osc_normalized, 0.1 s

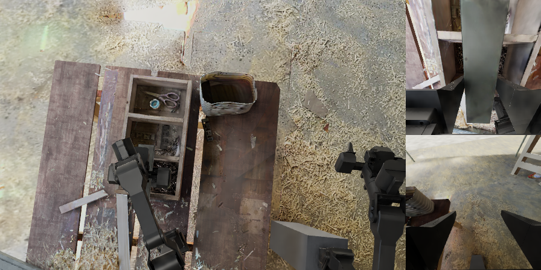R 351 -262 294, 77 -1 -64, -2 -100 -1, 86. L 211 381 134, 0 0 -100, 2 -100 0, 48. Camera 186 195 1480, 13 1 -99, 10 -100 1

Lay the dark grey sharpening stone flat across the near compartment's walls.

[0.000, 0.000, 0.000, 0.000, 0.000, 0.000, -1.00, -0.006, 0.004, -0.001, -0.001, 0.001, -0.011, 0.91]
